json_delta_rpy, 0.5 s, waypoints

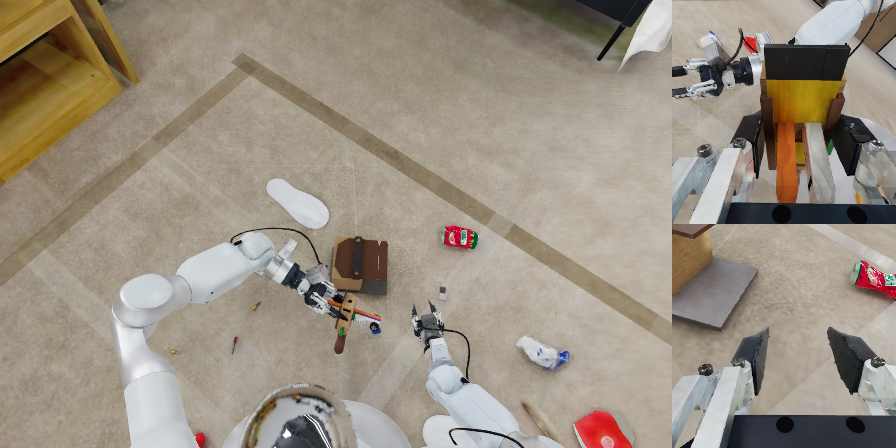R 464 -336 107, 89 5 -46, 15 -97 17, 45. L 378 -84 343, -50 -82 -27, -79 31 52, 44. Camera 80 -30 1531, 43 -2 -90, -1 -100 2

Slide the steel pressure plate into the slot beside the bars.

{"right": {"position": {"x": 26.1, "y": -90.5, "z": -57.9}, "rotation": {"roll": 9.2, "pitch": 3.4, "yaw": -20.3}, "grip": 0.48}, "left": {"position": {"x": 0.3, "y": 0.1, "z": -0.1}, "rotation": {"roll": 0.0, "pitch": 0.0, "yaw": 0.1}, "grip": 0.00}}
